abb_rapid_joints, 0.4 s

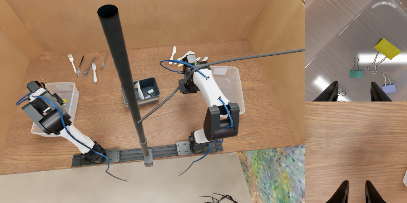R joints 5 79 66 -68 1 5, 268 -232 164, 16 0 -99, 0 -100 0, 19. L joints 40 104 67 -32 -1 -1, 305 509 63, 24 22 -94, 66 -75 0, 36. Camera -188 -23 965, 46 -2 -89, -9 -100 -2
T_ROB_R: MoveAbsJ [5.2,79.1,66.4,-67.7,0.6,4.7], vmax, fine, tool0;
T_ROB_R: g_MoveTo 19.3;
T_ROB_L: MoveAbsJ [40.3,104.2,67.2,-32.1,-0.7,-1.4], vmax, fine, tool0;
T_ROB_L: g_MoveTo 36.0;

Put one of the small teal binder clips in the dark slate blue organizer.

T_ROB_R: g_MoveTo 19.4;
T_ROB_L: MoveAbsJ [40.1,106.5,64.2,-27.0,-0.9,-2.0], vmax, fine, tool0;
T_ROB_L: g_MoveTo 35.4;
